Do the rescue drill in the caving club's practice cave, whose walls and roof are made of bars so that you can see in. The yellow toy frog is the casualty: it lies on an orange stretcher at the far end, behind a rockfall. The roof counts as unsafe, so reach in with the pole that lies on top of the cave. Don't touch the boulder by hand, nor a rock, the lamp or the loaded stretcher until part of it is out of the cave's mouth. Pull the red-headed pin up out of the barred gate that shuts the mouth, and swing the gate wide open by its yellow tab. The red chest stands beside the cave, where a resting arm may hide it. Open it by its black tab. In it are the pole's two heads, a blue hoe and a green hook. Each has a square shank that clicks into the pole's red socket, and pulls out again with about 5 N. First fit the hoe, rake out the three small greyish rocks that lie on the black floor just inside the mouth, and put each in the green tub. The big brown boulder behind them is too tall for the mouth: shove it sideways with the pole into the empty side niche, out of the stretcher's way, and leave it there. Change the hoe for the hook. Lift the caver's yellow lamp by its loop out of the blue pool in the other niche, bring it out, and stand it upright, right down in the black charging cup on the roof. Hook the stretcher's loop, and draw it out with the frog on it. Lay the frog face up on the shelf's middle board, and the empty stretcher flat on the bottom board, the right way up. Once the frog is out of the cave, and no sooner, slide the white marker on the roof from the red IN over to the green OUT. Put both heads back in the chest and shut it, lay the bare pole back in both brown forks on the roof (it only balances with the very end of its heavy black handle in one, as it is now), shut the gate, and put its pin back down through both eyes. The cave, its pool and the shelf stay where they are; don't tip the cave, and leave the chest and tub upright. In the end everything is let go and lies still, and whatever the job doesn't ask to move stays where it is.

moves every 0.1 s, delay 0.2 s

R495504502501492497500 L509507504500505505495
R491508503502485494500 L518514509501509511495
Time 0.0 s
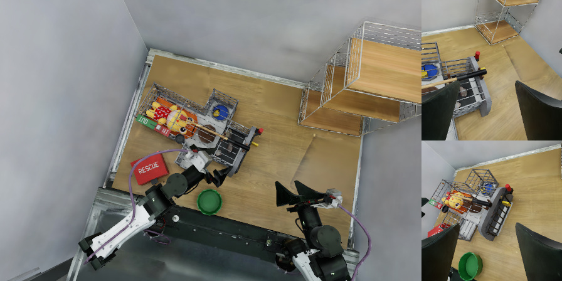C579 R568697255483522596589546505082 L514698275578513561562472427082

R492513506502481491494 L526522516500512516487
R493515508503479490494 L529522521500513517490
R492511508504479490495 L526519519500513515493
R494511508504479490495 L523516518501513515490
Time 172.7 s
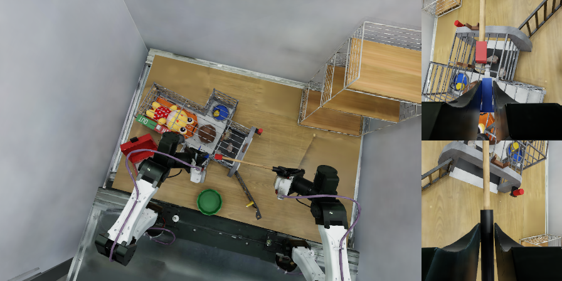C579 R567724267433557547519452586018 L499725280588547505481545413013

L503490504503501498490
L503490504503501498490
L503490504503501498490
L503491504502501498490
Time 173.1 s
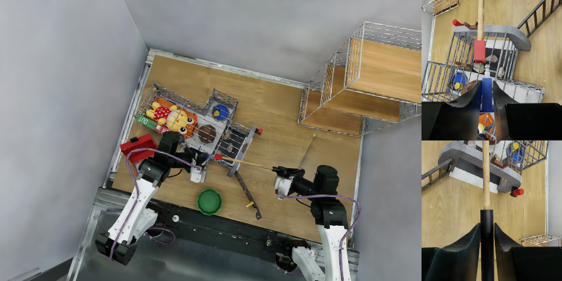C579 R567724267433557547519452585018 L499725280588547505481544412013

L503491504502501498490
L503491504502501498490
L503492503502501498490
L502492503502501498490
L502492503502501498490
L503492503503501498490
L503491504503501497490
L503491504503501497490
L503492504503501498490
L503491504503501497490
L503492504503501497490
L503491504503501497490
L503491504503501498490
L503491504503501498490
L503492504503501497490
L503491504502501497490
L503491504502501497490
L503491504502501498490
L503492504502501498490
L503492504502501497490
L503492503502501497490
L503492503503501497490
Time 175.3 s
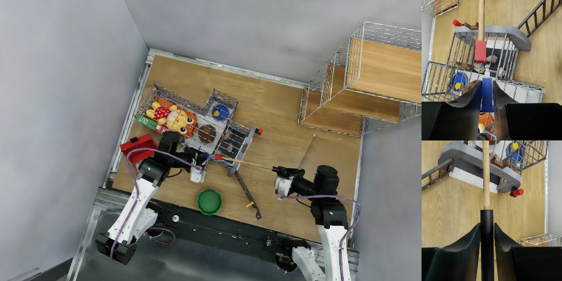C579 R567724267433557547519452585018 L499725280588547505481544413013

L503492503503501497490
L503492503503501497490
L503492503503501497490
L503492503503501497490
L503492503503501498490
L502493503502501498490
L501494502
L501494502
L501494502
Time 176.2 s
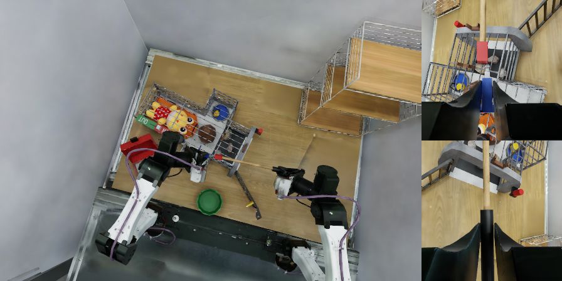C579 R567724267433557547519452585018 L499724280588546505481545413013

L502494502
L502494502
L501495502
L501495502
L501495502
L501495502
L501495502
L501496502
L501496502
L501497501
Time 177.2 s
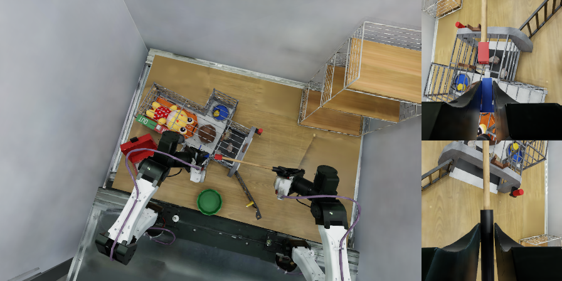C579 R567724267433557547519452585018 L500724280589546505481546413013

L501498501
L501498501
L501498501
L501498501
L501498501
hold
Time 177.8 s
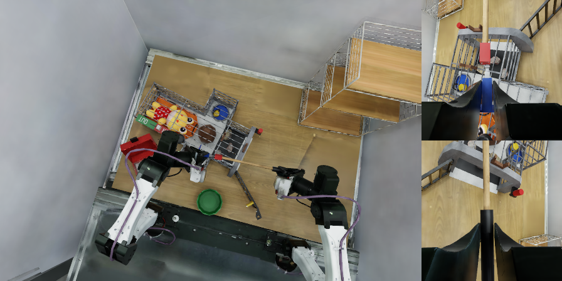C579 R567724267433557547519452585018 L500723281589545505481547414013

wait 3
L501501499
L502500499
L504500499
L505500498501500500490
L506499499
L507500498
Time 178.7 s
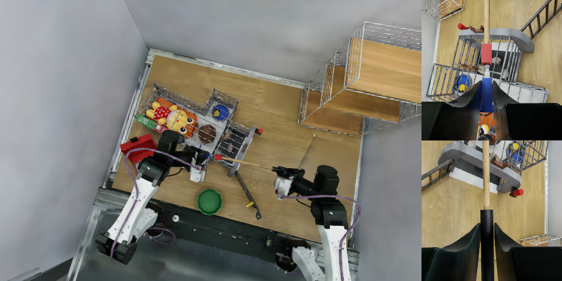C579 R567724267433557547519452585018 L500723281589545505481547414013

L505501498
L503502500
L501502501
L500503501
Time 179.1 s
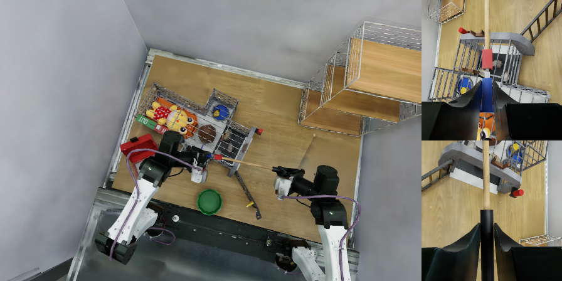C579 R566723267432557547519452585018 L502722280590544504480548414013

L500503501
L500503501
L500503501
L500502501
L500502501
L500502501
L499502501
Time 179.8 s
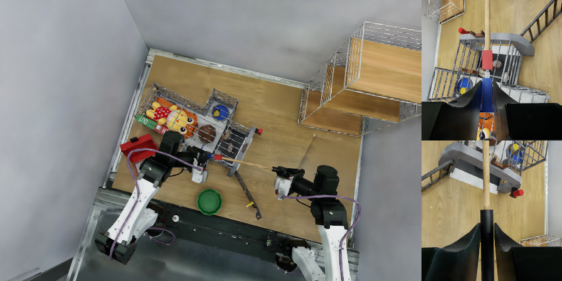C579 R566723267432557547519452585018 L502722280590544504480547414013

L499502501
L499502501
L499502501
L499502501
L499502501
L499502501
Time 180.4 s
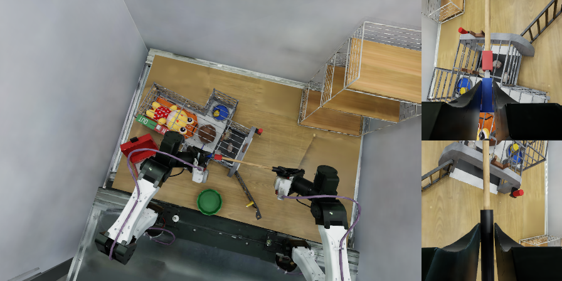C579 R566723267432557547519452585018 L502722280589544504481547414013

L499502501
L499502501
L499502501
L499502501
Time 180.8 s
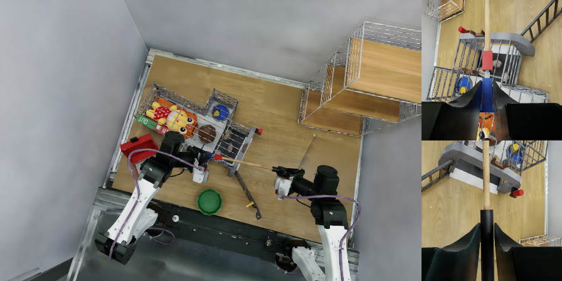C579 R566723267432557547519452585018 L502722280589545505481547414013

L499502501
hold
hold
hold
hold
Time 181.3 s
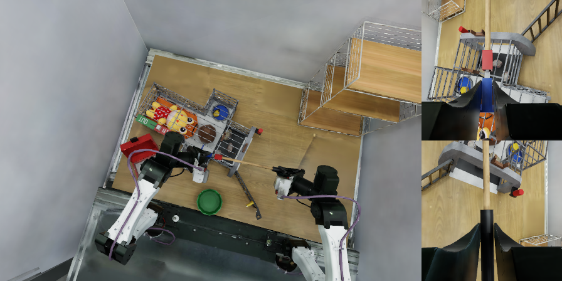C579 R567724267433557547519452585018 L502722280589545505481548414013

R493497498501497502490 L505498495500503498490
R487493497502494505490 L512495490498506496490
R481490496503491507490 L517491486498508494490
R475487495504489509490 L521488483498510493490
R472485494504487510490 L522487481498512492490
R468482492505485512490 L524484478498514490490
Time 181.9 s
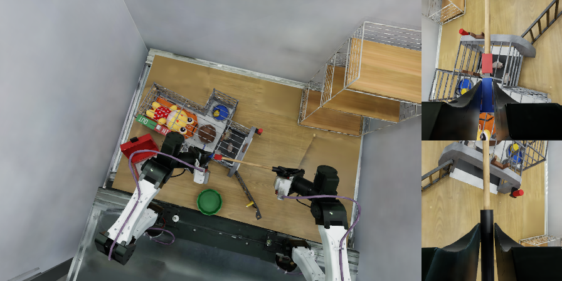C579 R566723267432557547519452585018 L503722280590544505481548415013

R466481492505484513490 L524483477498514489490
R464480491505483514490 L527482475498516488490
R462479490505482514490 L529481474499517488490
R461478490506482515490 L530480472499518488490
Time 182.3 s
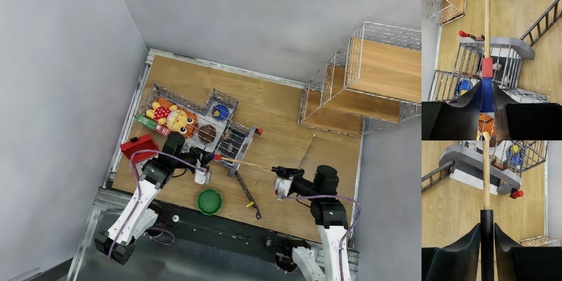C579 R566723267432556547519451585018 L504722279590544504481548414013

R461478490506482515490 L529479472499519488490
R460478490505481515490 L529479472499519487490
R468482492504485512490 L524483477499515490490
R475487494503489509490 L520488483499512492490
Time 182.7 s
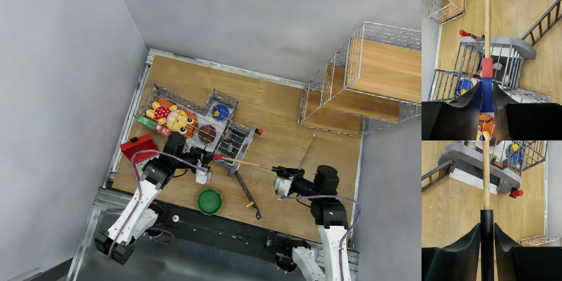C579 R566723267432557547519451585018 L505722280589544505481548414013

R483491496503492507490 L514492488499508495490
R488494497502494504490 L510495492499506496490
R492496498501496503490 L506498495498503498490
R492496498501496503490 L506498495498504498490
R496498499501498501490 L504500497498502499490
R499500499500499500490 L502501499499501500490
R501501500500500499490 L500502500499500501490
R503502500500501499490 L498504502498499502490
R506503500500502498490 L496505503498498502490
R503502500500501499490 L498504501
R499501499500499500490 L502502499498500501490
L502502499
L501502499
L501502500
L501502500
L501502500
L501502500
L501502500
L501502500
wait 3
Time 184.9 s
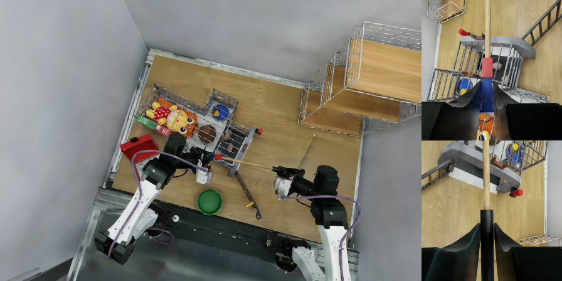C579 R567723267433557547518451585018 L505722280589545506482547414013

hold
R498500499
R498500499
L499499500500500500527
L499499500500500500527
L499499500500500500525
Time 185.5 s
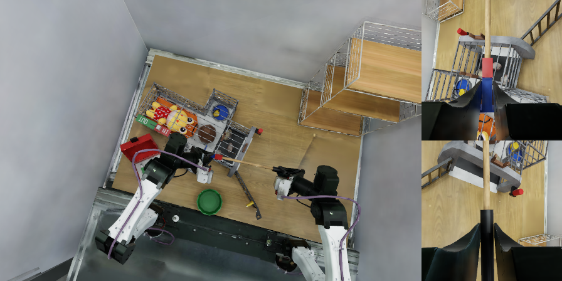C579 R567724267433557547518451585018 L505723280589546505481546413014

L500498499
L500497498
L500497498
L500497498
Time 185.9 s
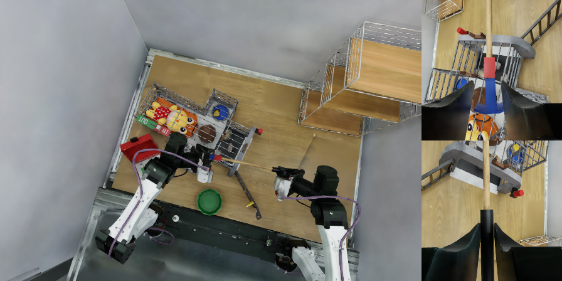C579 R566724267432557547518451585018 L505723280589546506481546413039

L500497498
L500497498
L500497499
L500498499
L495495493499501500500
L490493488497502501500
L485485486497501501500
L483476487498500500500
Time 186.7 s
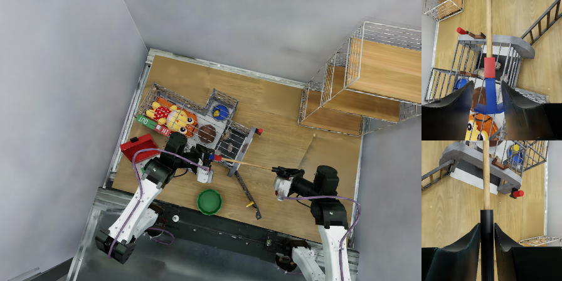C579 R566723267432557547518451585018 L505723280588547505481545413039

R510506490496505501490 L485471493499493498500
R519510479492510502490 L490469498499486496500
R518509479492509502490 L494479499499488497500
R523506473492512502490 L501487502497484497500
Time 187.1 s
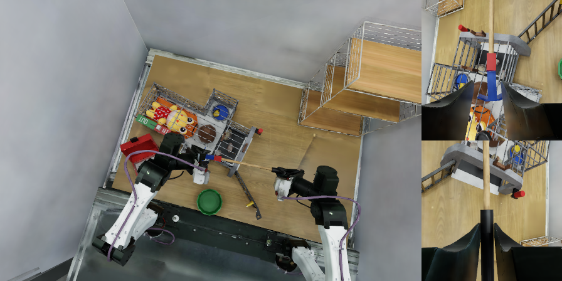C579 R567724266432557546519452586018 L501717278588548508484543411039

R525505470491513503490 L509493503495483496500
R527509469491514504490 L512496504495483495500
R529508465490516504490 L512501504494479496500
R528508464490517505490 L511506505492476496500
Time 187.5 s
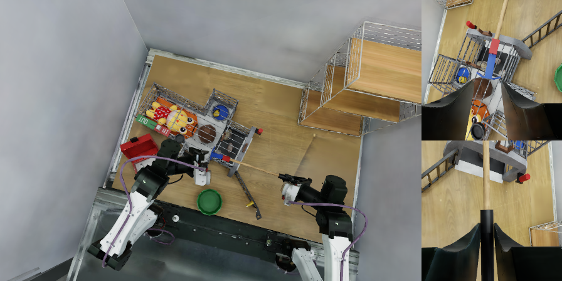C579 R573725261436557551529456585018 L500713277587547517495541409039

R521507469490513504490 L509506505493479497500
R521507468490515505490 L509507506493477497500
R521507467489516505490 L509507506492474497500
R524505466489520506490 L513508504491472497505
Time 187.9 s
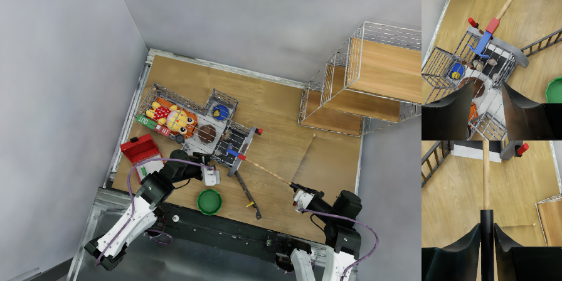C579 R584725251446558561547461579018 L505714275583548528513533407039

R526502465490522506490 L514509503491471497505
R522506468490519506490 L513509506491469497500
R519510471489517506490 L513508508491468497500
R514521479488509507490 L513505507491468496500
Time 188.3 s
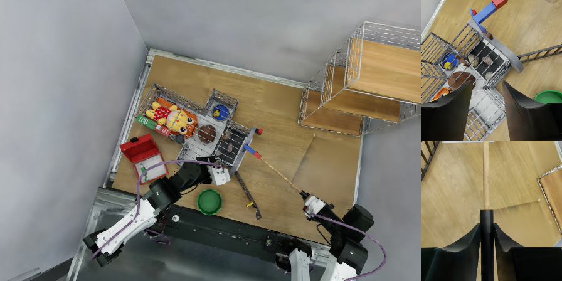C579 R593725242458560568564467569018 L510716272576551540532525409043

R510530484488502508490 L512500507492467496500
R506539489488497508490 L511497506492467496500
R503543491487494509490 L510499504492468497500
R502543494488492508490 L509502503491468497500
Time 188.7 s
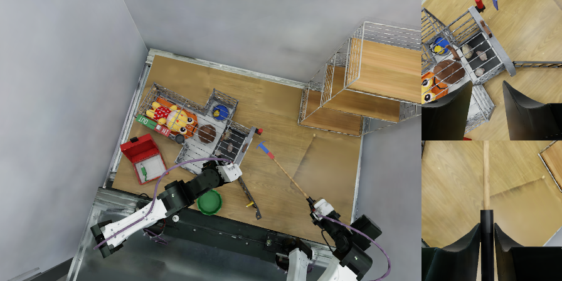C579 R599729237465563569575474561018 L515720270564557552553516417043

R502541495490492507490 L507505502491468498500
R502541495491493506490 L509504502492469497505
R503540496492493506490 L511502502493470497505
R503529497494494504490 L506501503496477497500
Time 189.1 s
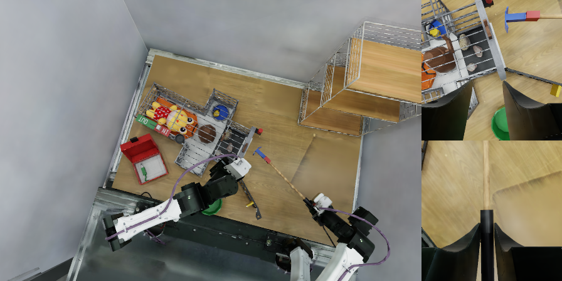C579 R601743236456567559573489567018 L521721269549562561573508432044

R504526497494495503490 L507505504497481497500
R503524497494495503490 L506510504498484497500
R501524495493496503490 L510509504499486497500
R500519493493497503490 L508511503500491498500
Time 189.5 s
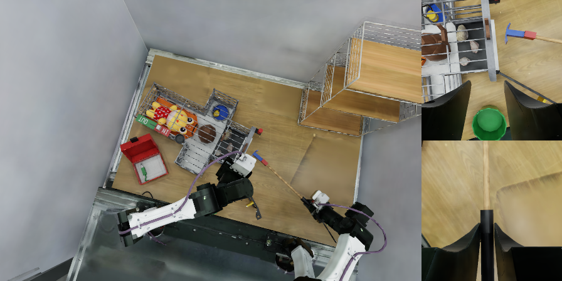C579 R602751236451568554570494571018 L526722268538566565585503448048

R499512492494498502490 L503511503501494499500
R498507491495498501490 L498508504502496499500
R497506491494498502490 L497510504503497500500
R496506490494499502490 L497512504503498500500
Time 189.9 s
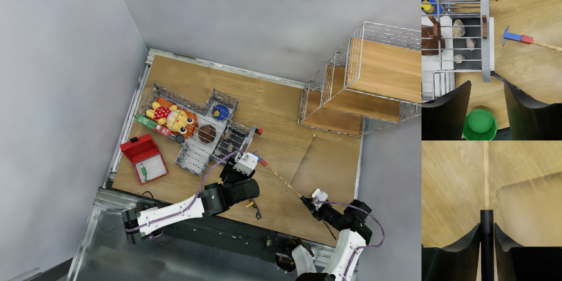C579 R603755237449568552569496572018 L529726267534567565589500454048

R496506490493499502490 L498512504503499500500
R496506490493499502490 L499510504503499499500
R496506490493499503490 L499507504504499499500
R496506489493499503490 L499503504504499499500
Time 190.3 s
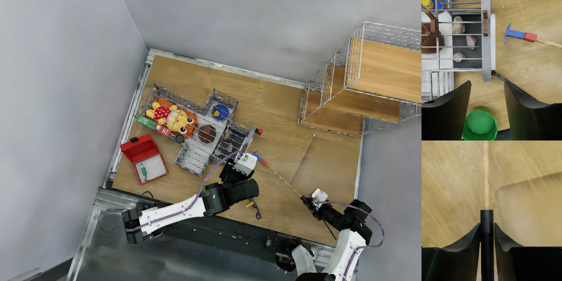C579 R604755237449568553569495573018 L528729267533568565589501454048

R496506489493499503490 L499500503504499499500
R496506489493499503490 L498499504504499499500
R496506489493499502490 L498499503503499499500
R496506490493499502490 L497499504503499499500
